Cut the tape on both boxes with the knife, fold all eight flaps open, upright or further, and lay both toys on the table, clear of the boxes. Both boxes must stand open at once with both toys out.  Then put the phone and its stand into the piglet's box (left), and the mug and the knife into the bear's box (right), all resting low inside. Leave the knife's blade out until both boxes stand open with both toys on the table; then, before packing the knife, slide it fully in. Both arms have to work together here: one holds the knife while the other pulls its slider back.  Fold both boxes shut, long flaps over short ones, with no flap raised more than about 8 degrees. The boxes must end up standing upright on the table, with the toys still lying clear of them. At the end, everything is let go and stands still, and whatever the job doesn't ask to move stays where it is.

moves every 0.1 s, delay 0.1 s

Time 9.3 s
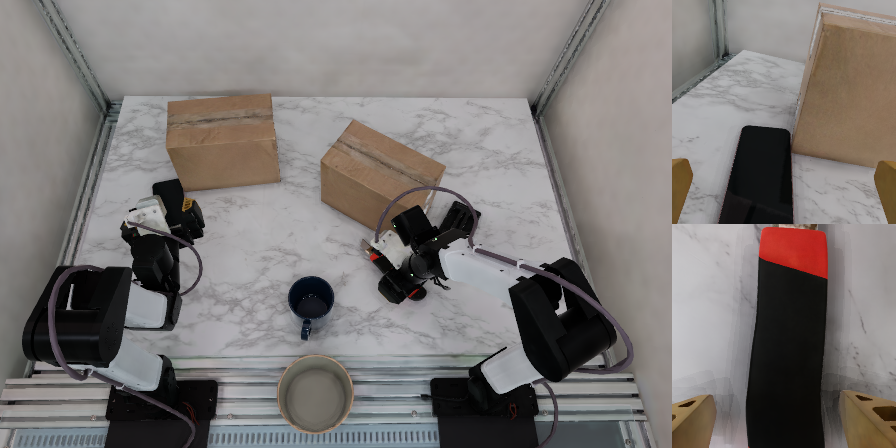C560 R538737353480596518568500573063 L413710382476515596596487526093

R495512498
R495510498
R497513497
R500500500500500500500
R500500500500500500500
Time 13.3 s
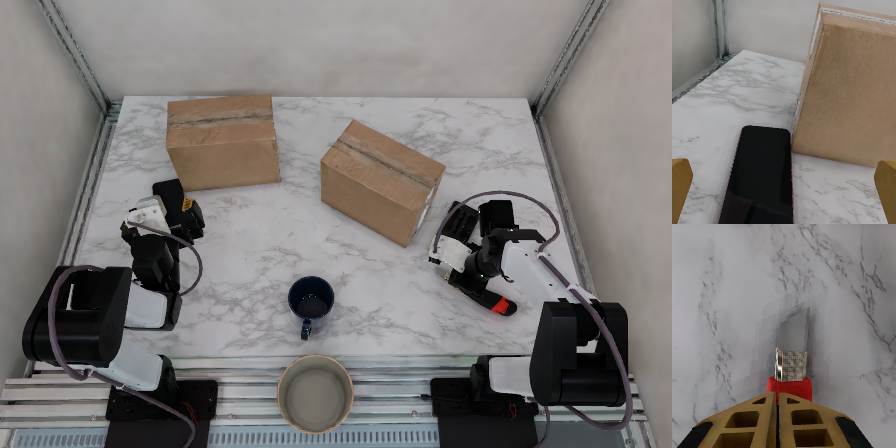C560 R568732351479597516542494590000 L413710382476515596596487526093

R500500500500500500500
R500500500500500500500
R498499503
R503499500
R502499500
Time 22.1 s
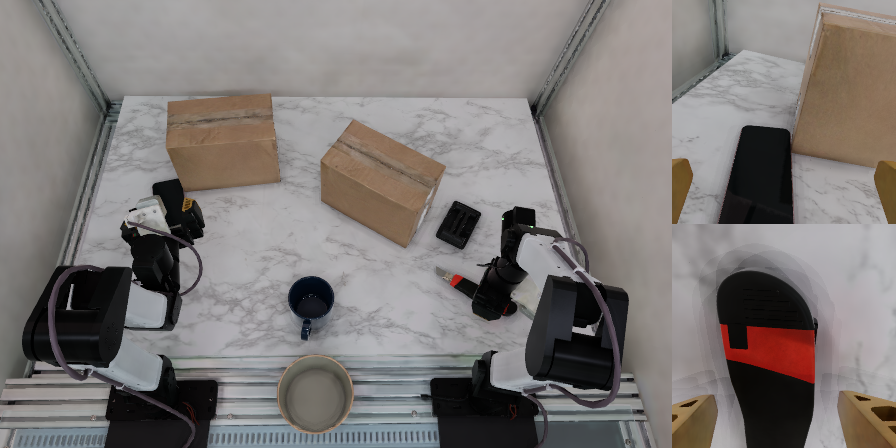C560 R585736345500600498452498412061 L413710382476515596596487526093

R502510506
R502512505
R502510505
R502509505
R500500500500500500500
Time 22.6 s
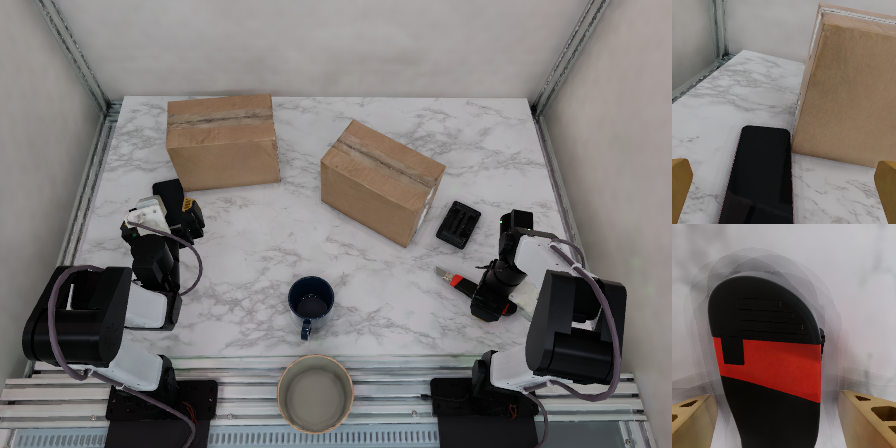C560 R585739345500600498452498412061 L413710382476515596596487526093

hold
R500499500
R500498500
R500497500
R500497499
R500497499
R500497499500500500460
R500497499500500500460
R500497499500500500460
R500497500500500500462
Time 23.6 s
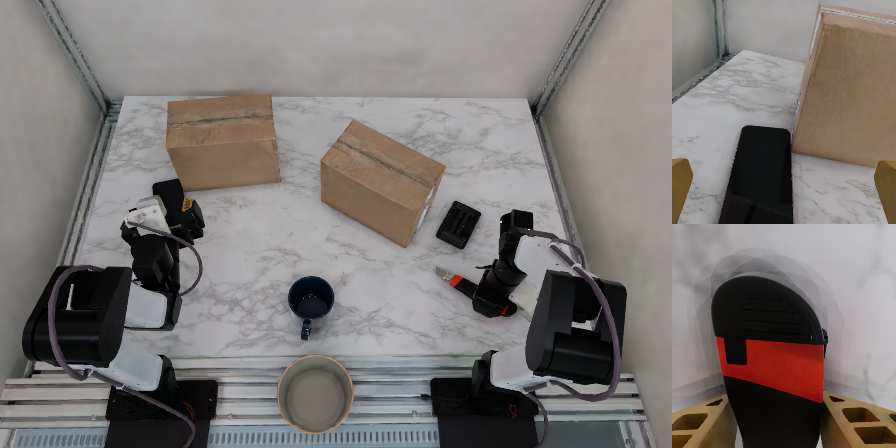C560 R585739345500600498452498412039 L413710382476515596596487526093

R500497501501500500462
R500497501501500500462
R500497502
R500498502
R500498502
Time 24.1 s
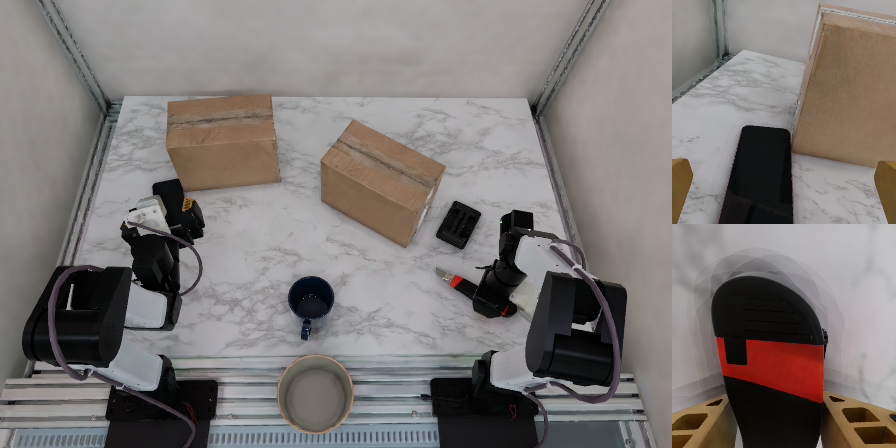C560 R585738345500600497452498412039 L413710382476515596596487526093

R500498502
R500498502
R500498502
R500498502
R500498502
R500498502
R500498502
R500499502
R500499502
R500499502
R500499502
R500499502
R500499502
R500499502
R500499502
R500499502
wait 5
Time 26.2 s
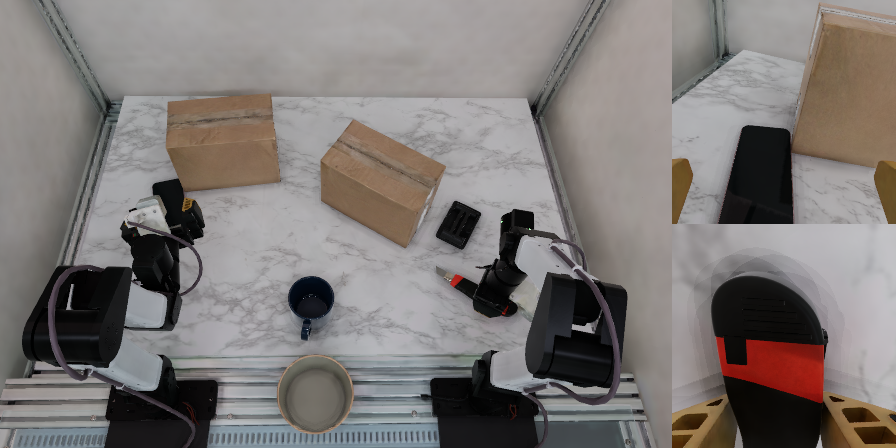C560 R585738345500600498452498412039 L413710382476515596596487526093

hold
R500487500 L510493510499507502473
R500474499 L520487520497515504473
R500474499 L520485521497515504486
R499472496 L525475523498520505500
R498472491496500501490 L529476521496523507500
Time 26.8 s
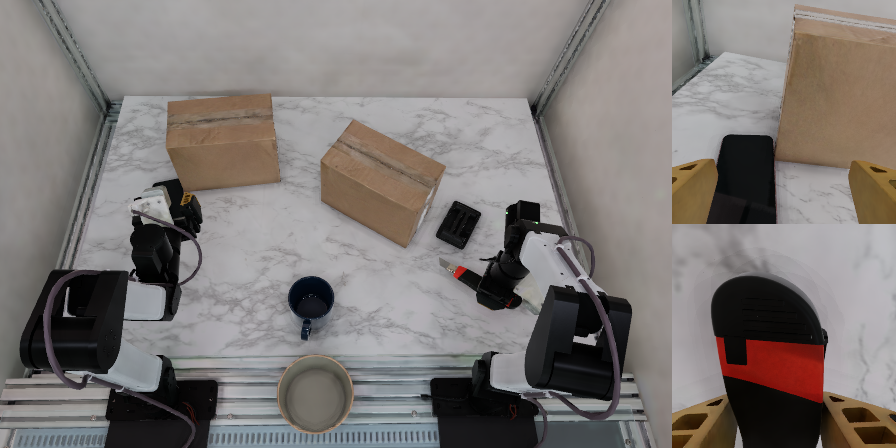C560 R585731347501600502452502412039 L417707386485516598598488517067

R511468504498496494490 L535472520495527507500
R524464519502491488490 L539467517496529507500
R533462530505487482490 L540466508495530507500
R536461534505485480490 L539466501495531507500
R533461535504484479490 L539462493496531506500
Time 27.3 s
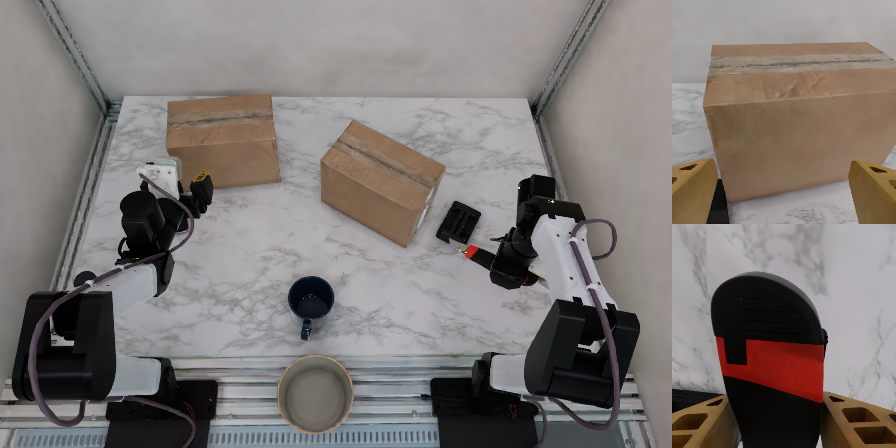C560 R590715355510599510459513410039 L428694394513518597599494487067

R531461536504483478490 L539460487497532506500
R527459535504482477490 L538456478498532505500
R525456536504482477490 L537453471498532504500
R521454537504481476490 L536451462499532503500
R519453538504482476490 L535449456500532502500
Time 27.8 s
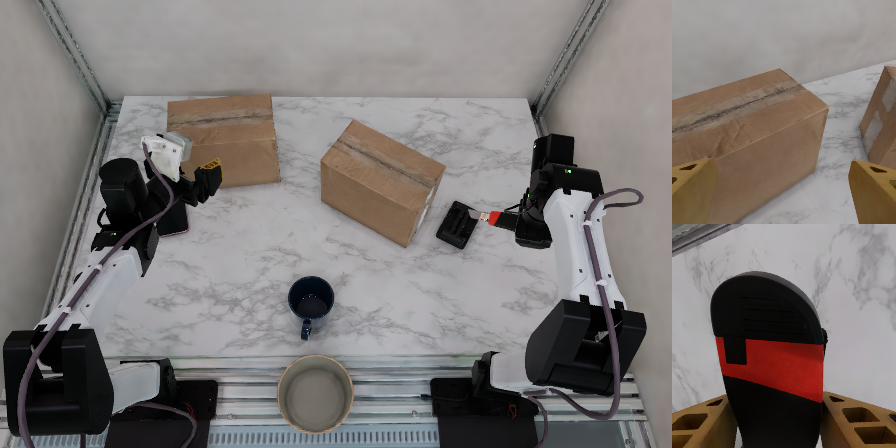C560 R599695369530592525482531407039 L441676391545520587589499454067

R514453537503481476490 L533450448500531501500
R510453538503482476490 L531450443500531500500
R504453539503481476490 L529451438501530500500
R501453540503481476490 L527452435501529499500
R497458539503482478490 L520471451499521499500
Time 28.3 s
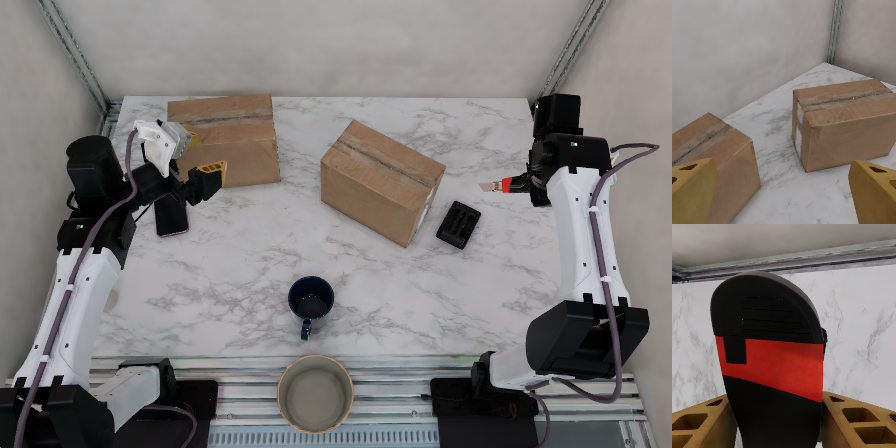C560 R600675381543581540512539409039 L453654376572517568568503427067

R495462538504484479490 L513488469498514499500
R495470534503487482490 L508501485496507499500
R491471536504487483490 L505503491496504499500
R487470539505486483490 L504501493497504500500
R486472537505487484490 L503501493498503500500
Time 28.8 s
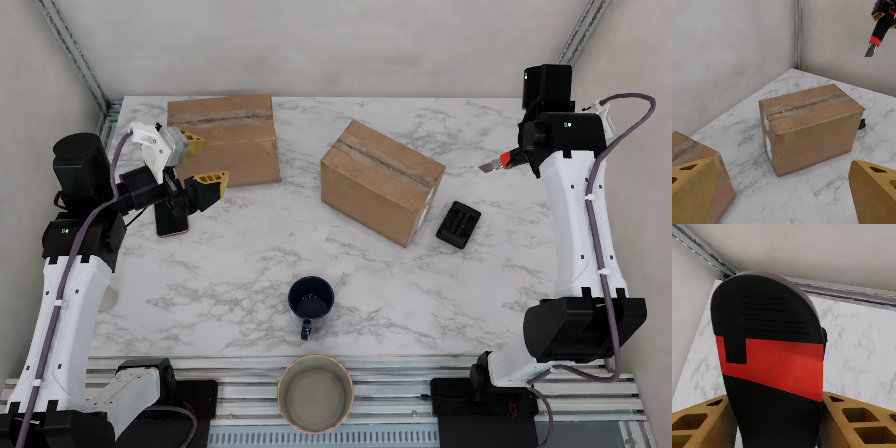C560 R595661391547571552538537415039 L456649368579516559559502420067

R482474539505487484490 L503501494498503500500
R479474541506486483490 L503499494499503500500
R480478539506488485490 L502499494499503500500
R476480540506487486490 L502499494499503500500
R473480542506487486490 L503499494499503500500
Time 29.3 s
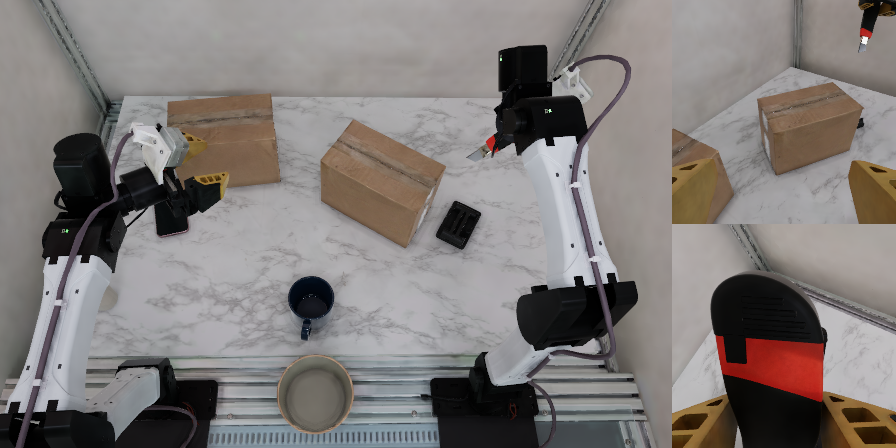C560 R586655398546565561560529425039 L456650368579516559559501420067

R474481541507488487490 L503499494499503500500
R469484541507488487490 L503499494499503500500
R467487541506487487490 L503499494499503500500
R467488541507488488490 L503499494499503500500
R464491541507488488490 L503499494499503500500
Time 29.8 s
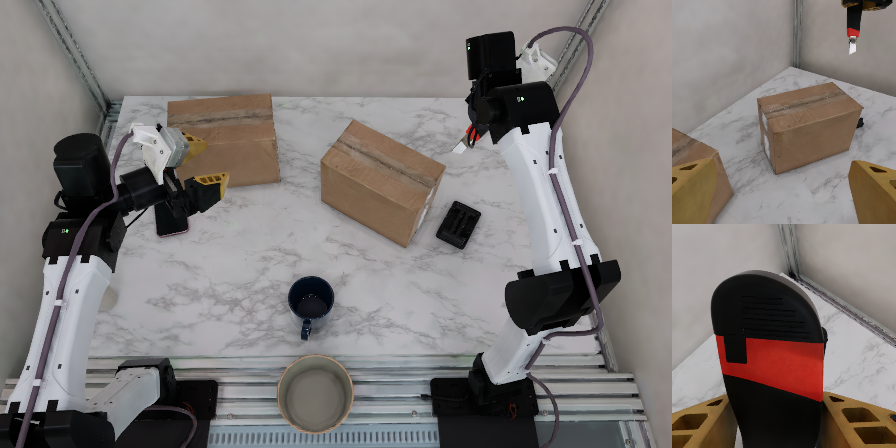C560 R573652406541560568576518438039 L456650368579517559559501419067

R462494540506488488490 L503499494499503500500
R460495540506488488490 L503499494499503500500
R458498540506488489490 L502498495
R458502538506488490490 L502497496
R458503537506489490490 L501495498
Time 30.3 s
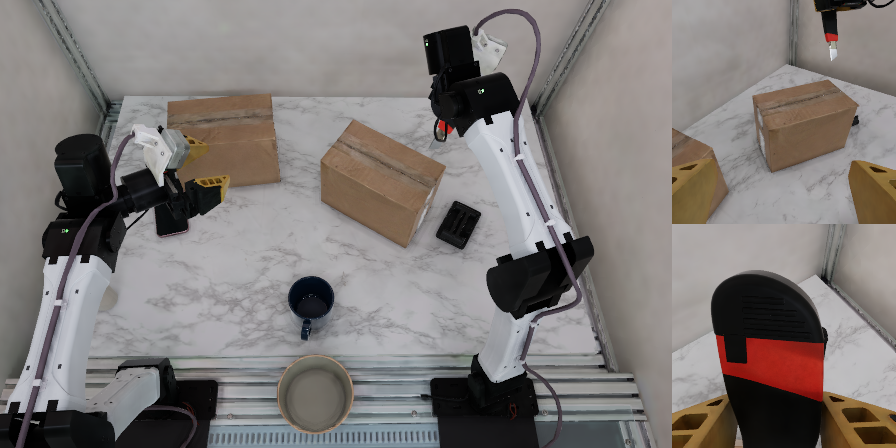C560 R558654414535558573588505453039 L457651367580518557558500419067

R469500532507492493490 L501495498
R472500530508494494490 L500495499
R476501527508495495490 L501495499
R475502527509495495490 L500496499
R475504527508496496490 L501496499
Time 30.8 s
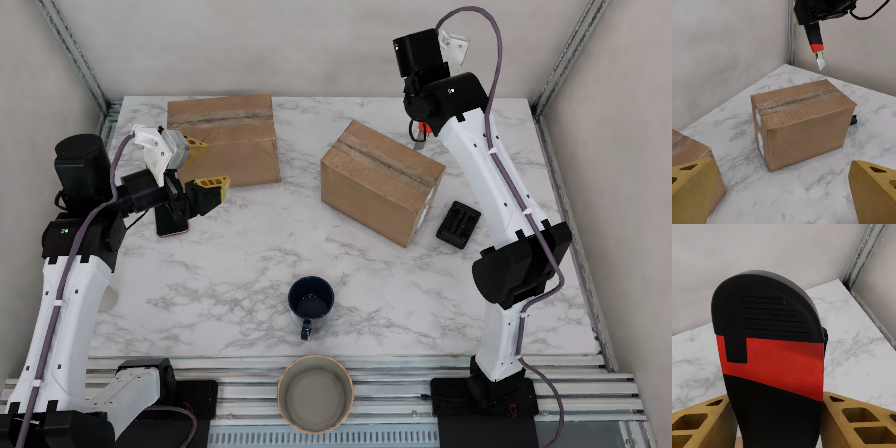C560 R548658418531558575593496464039 L457651367581518557558499418067

R479504526508497497490 L500496499
R485508523507499498490 L501495499
R489507521508500499490 L500496499
R491508518509500500490 L500496499
R492510516508500500490 L500496499
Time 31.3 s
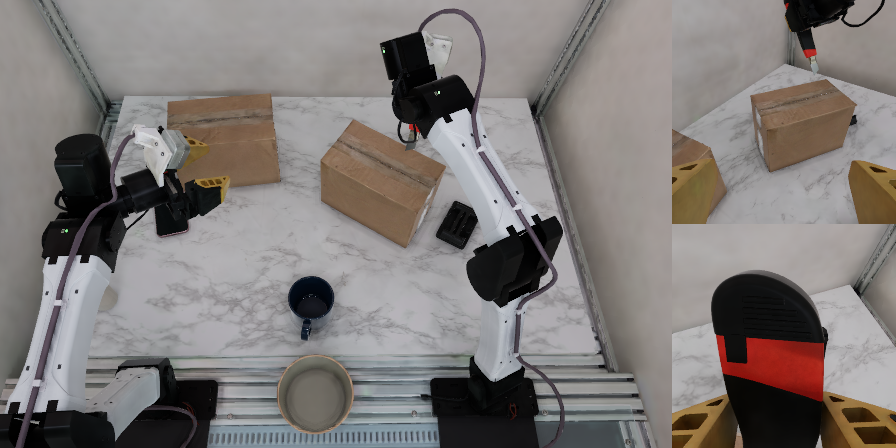C560 R543661420530557577595493469039 L457651367581518557558499418067

R492504514509500500490 L500495499
R494493514510501502490 L500496499
R496489514510502504490 L500496499
R496488513510502504490 L500496499
R496488513510502503490 L501496499
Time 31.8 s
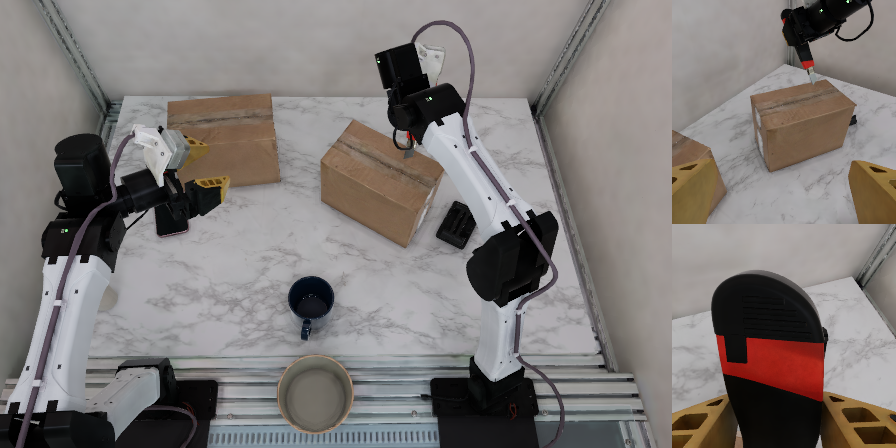C560 R543667421530559575595490470039 L457650366581518556557500418067

R496488513510501503490 L501496499
R496488513510501503490 L500496500
R496488513510501503490 L500496500
R496488513510502503490 L500496500
R496488513510502503490 L500496500
R497488512509502503490 L500496500
R497489512509501503490 L500497500
R497489512509501503490 L500497500
R497489512509501503490 L500497500
R497489512509501503490 L500497500
R497489511509501503490 L500497500
